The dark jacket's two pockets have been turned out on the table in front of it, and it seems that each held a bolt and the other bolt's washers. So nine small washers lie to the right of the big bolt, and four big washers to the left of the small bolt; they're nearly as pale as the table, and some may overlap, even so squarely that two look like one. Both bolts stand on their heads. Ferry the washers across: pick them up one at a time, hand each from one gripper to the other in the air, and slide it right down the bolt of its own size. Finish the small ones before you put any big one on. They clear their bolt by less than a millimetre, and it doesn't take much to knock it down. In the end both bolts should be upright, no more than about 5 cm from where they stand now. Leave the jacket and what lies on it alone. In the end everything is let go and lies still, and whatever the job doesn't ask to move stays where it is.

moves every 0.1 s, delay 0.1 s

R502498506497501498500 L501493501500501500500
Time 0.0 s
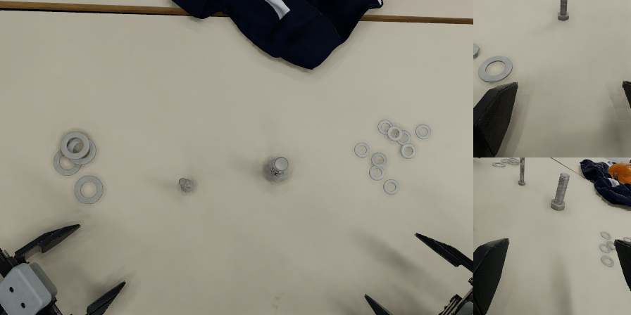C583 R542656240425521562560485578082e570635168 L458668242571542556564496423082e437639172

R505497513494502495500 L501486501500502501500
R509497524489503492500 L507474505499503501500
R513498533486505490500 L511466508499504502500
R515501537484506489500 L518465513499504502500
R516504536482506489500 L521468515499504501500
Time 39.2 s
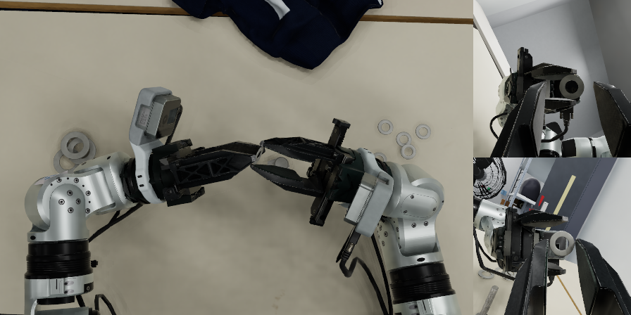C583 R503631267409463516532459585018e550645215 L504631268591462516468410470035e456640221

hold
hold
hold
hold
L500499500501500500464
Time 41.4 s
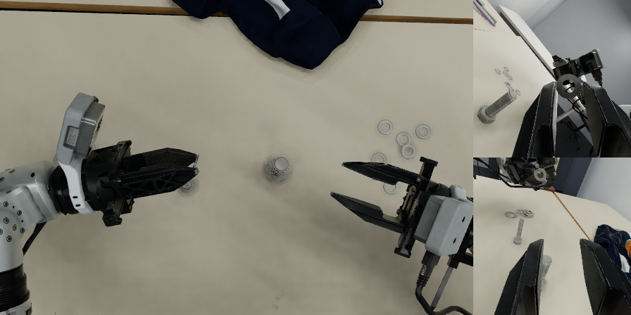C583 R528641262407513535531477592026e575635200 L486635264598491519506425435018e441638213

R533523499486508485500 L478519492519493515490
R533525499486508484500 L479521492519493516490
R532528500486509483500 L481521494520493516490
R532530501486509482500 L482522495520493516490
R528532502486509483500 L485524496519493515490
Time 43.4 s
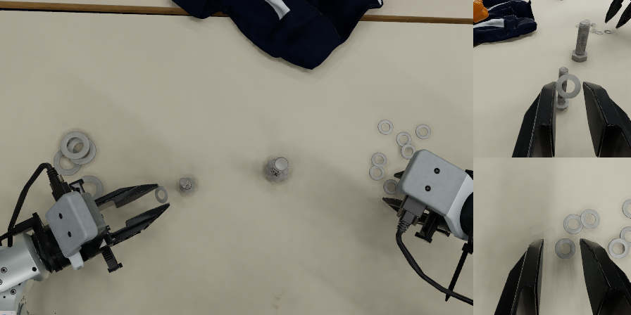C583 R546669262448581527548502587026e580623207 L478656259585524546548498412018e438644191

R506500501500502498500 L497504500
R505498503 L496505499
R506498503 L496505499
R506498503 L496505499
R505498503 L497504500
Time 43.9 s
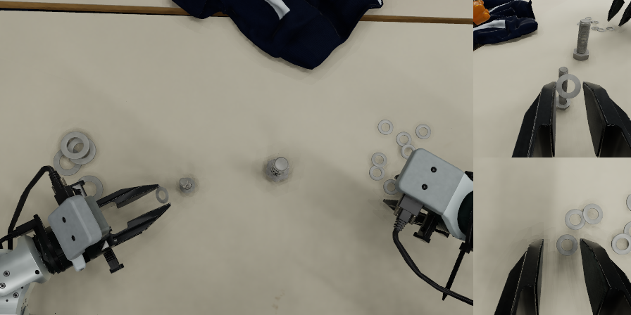C583 R546669262449582527549502587026e580623207 L478657259585525546548498413018e438644191

R504498503 L498502500
R502499501 L498502500
hold
hold
hold
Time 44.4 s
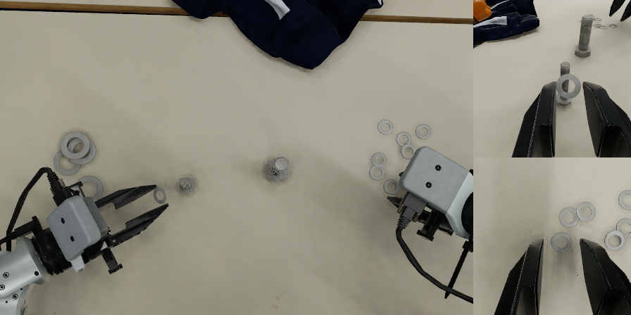C583 R547668262450582528550501587026e580623207 L477657259584526547549498413018e439644191

hold
R500501500 L503500502
L506500503
R500502500 L506500504
R500503500 L507501503
R500504500 L508500504
R500504499 L507501504
R499504499 L508500504
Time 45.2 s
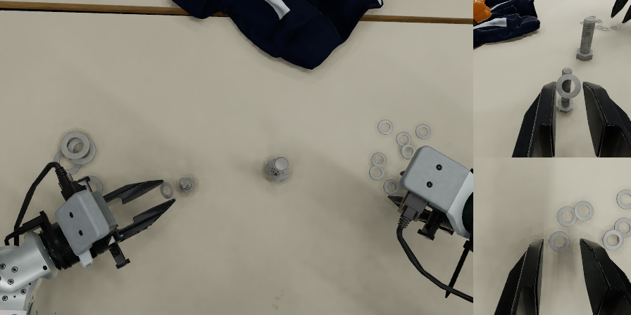C583 R548669263450582528550500587026e580623207 L480657261584525548550498413018e440645192

R499505499 L508501504
R499504500 L507500503
R499505499 L506500502
R499505499 L507500503
R499505499 L507500503
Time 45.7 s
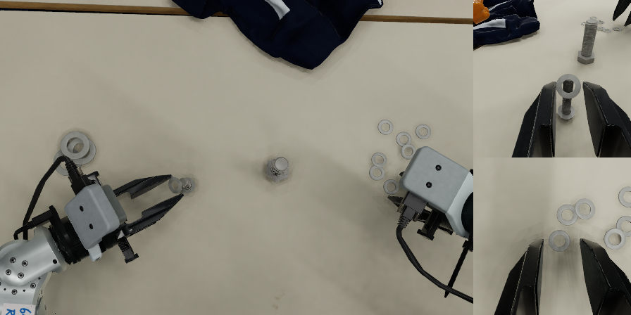C583 R548670263450582528550500587026e580624207 L482657262584526548550498413018e440646194

R499505499 L507500502
R499505499 L505500502
R499504499 L505500502
R499503499 L504499501
R498503499 L503500501
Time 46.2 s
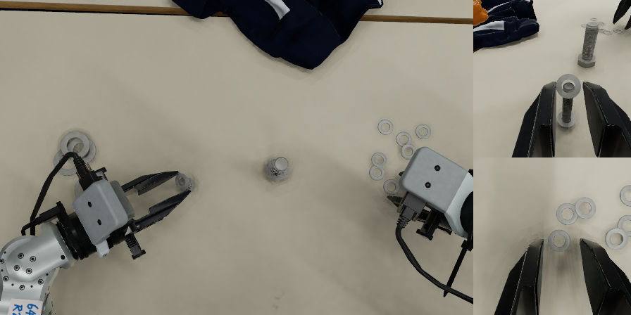C583 R548670263450582528550500587026e580624207 L483658263584526548550498413018e441646195

R498503499 L502500501
R499502499 L502499500
hold
L502499500
L502499500
hold
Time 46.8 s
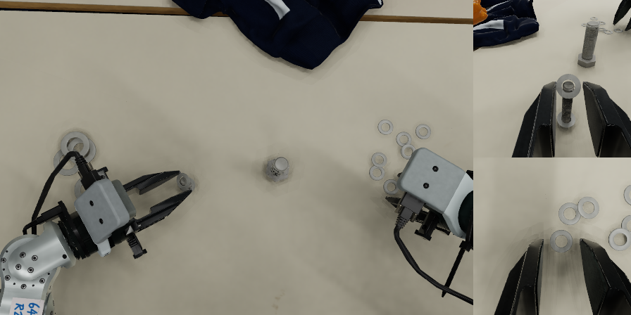C583 R548671262450582528550501587026e580624207 L484658263584526547550498413018e441646195

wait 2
L500500500498500504490
L500501500497500507490
L500503500494500513490
L499504500491500516490
L499505499489500519490
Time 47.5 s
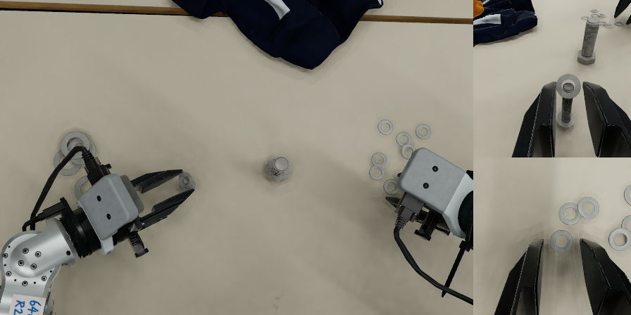C583 R548671262450582528550501587026e580624207 L485657263581538545549499413018e439643198

L498504498489499519490
L498505498489499519490
L497505498488499519490
L496505499488498520490
L494506498488498520490
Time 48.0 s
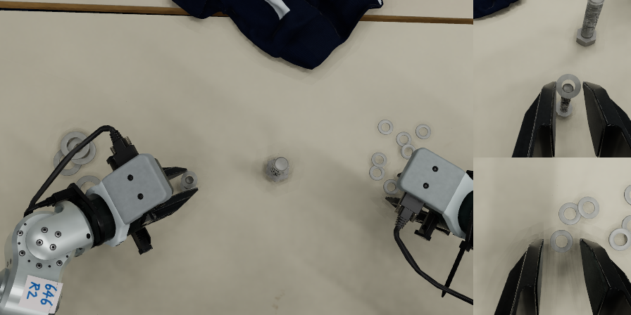C583 R548671262450582528550501587026e580624207 L486657263567565536548498412018e437637209

L493508498490498518490
L492508498491498515490
L493506499495498509490
L493505500496497505490
L493505501498497502490
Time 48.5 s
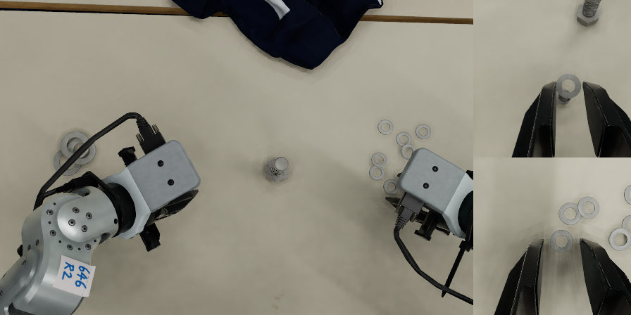C583 R548671262450582528550501587026e580624207 L485657263555578529548499412018e439631218

L493505501498497502490
L494504501498497502490
L494505501498497502490
L500500500500500500490
L500500500
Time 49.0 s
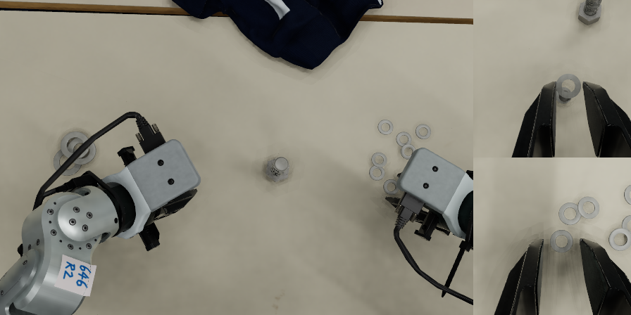C583 R548671262450582528550501587026e580624207 L485657263554579529548499412018e439631218

hold
hold
hold
hold
hold
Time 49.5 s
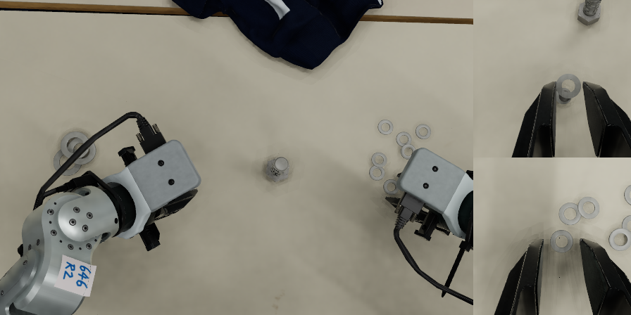C583 R548671262450582528550501587026e580624207 L485657263555578529548500412018e438631217

hold
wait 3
L497500500500497498490
L496500500500496495490
L496500500499497498490
L497500499497499503490
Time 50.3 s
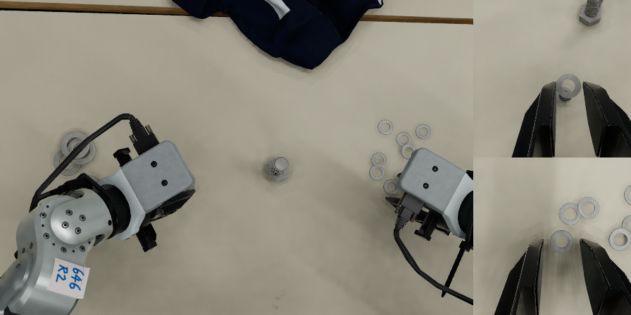C583 R548671262450582528550501587026e580624207 L484657263556577531550498414018e438631217

L498501499497500505490
L499503499497500504490
L500505499
L500507499
L500506499
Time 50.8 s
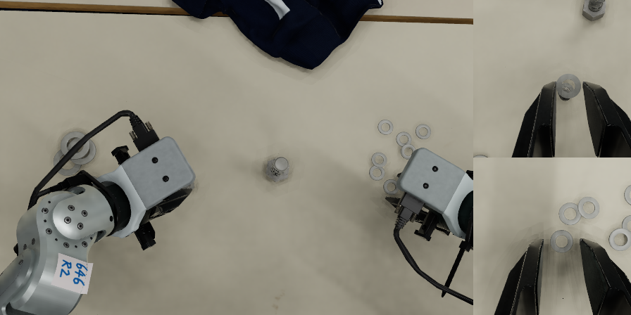C583 R548671262450582528550501587026e580624207 L484657263553579529550499413018e438630218

L500505498
L499505498
L499505498
L499505498
L499505498
L499505498
L499505498
L499505498
L499505498
L499505498
L499505498
L499505498
L499505498
L499505498
L499505498
L499505498
L499505498
L499502498
L499500498
L499498498
L500495498
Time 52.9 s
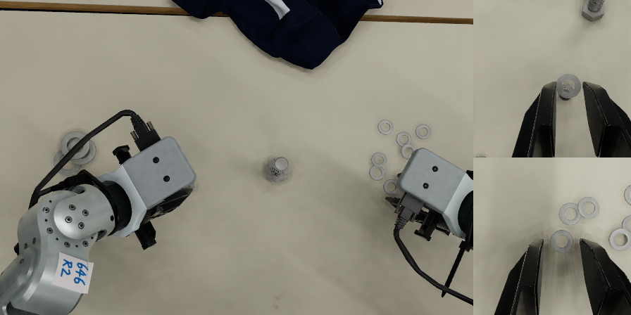C583 R548671262450582528550501587026e580624207 L484657263553580529550499414018e438630218

L500493498
L501490499
L502488500503501495490
L502486500506502491490
L498486499510502486490
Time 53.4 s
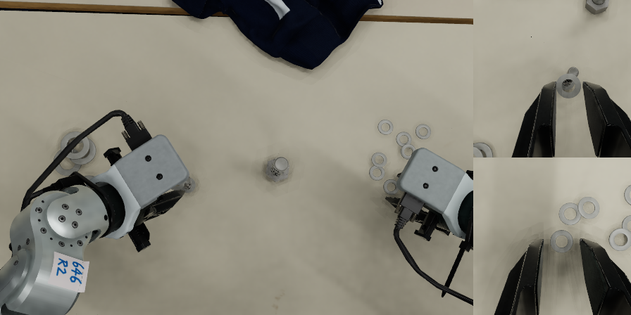C583 R548671262450582528550501587026e580624207 L481657262553580529553496415018e437631215

L495485497513502482490
L493485499515502480490
L494486500515503481490
L497486503514503486490
L499489504513502487490
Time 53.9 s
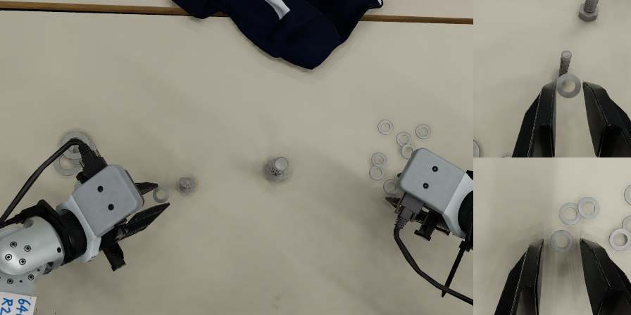C583 R548671262450582528550501587026e580624207 L476657259568562539553495415018e434637201

L501492503511501487490
L500495502511501486490
L501494503509501491490
L502494504510501488490
L502496503511501485490
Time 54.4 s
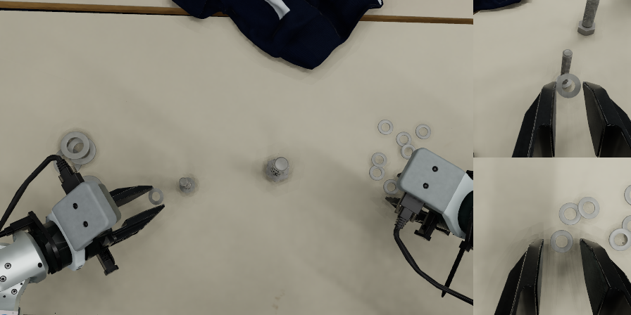C583 R548671262450582528550501587026e580624207 L476658259578543545552495415018e436642193

L502497502511501484490
L501495503512501486490
L502493503509501491490
L502493502506501496490
L503493501504501498490
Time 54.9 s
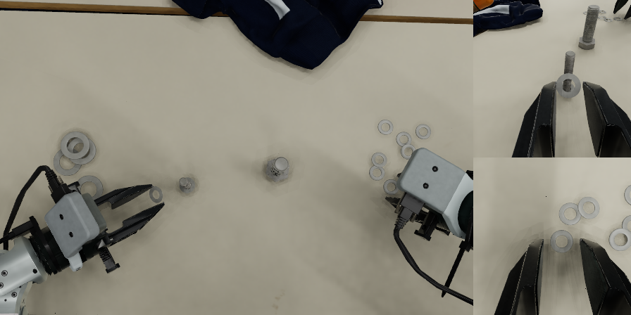C583 R548671262450582528550501587026e580624207 L475659259583529548551496414018e439645190

L503493501503501498490
L503493501503501498490
L503493500
L503493500
L503494500
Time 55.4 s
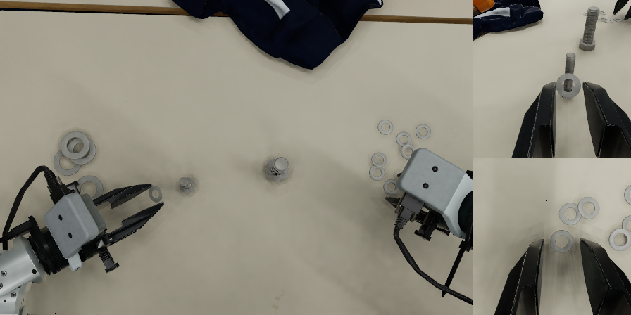C583 R548671262450582528550501587026e580624207 L476658259583528548551497414018e439645190

L502496500
L501498500
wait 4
L503500501
L506500502
L508500503
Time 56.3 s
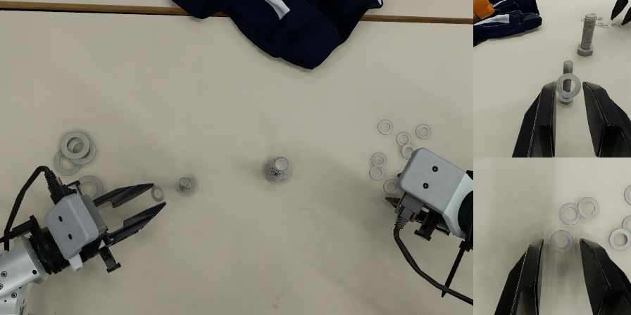C583 R548671262450582528550501587026e580624207 L477657259584526548550498413018e440645191

L505502502
L505503502
L506503502
L508503502
L508503503
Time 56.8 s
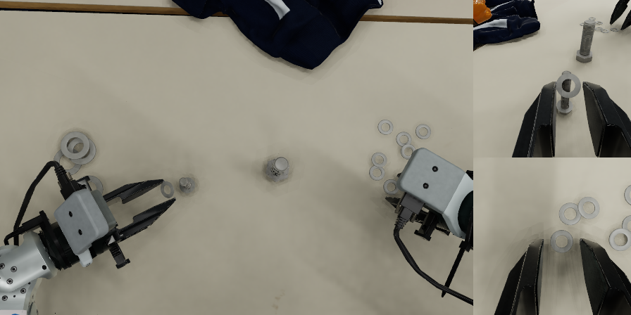C583 R548671262450582528550501587026e580624207 L480656261584525548550497413018e440646192

L507504503
L506504503
L505504502
L505504503
L505503503
